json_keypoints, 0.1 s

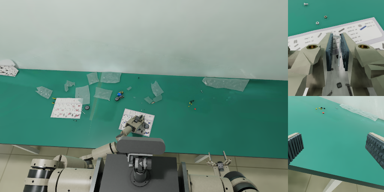R 226 -454 118, 94 -1 -35, 9 -95 29, 76. L 474 23 22, 68 -36 -64, -47 -88 0, 10. Camera -28 -13 1274, 48 2 -88, 5 -100 0
{"right": {"points": [113.8, -452.5, 160.4, 221.6, -408.6, 104.3, 230.6, -499.7, 131.7]}, "left": {"points": [392.8, 66.3, 99.3, 467.1, 9.5, 22.5, 481.3, 36.3, 22.4]}}

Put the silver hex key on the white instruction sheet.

{"right": {"points": [113.8, -452.5, 160.4, 221.7, -409.5, 104.6, 230.5, -498.7, 131.4]}, "left": {"points": [392.6, 66.1, 99.2, 469.4, 14.0, 22.5, 478.7, 31.7, 22.4]}}
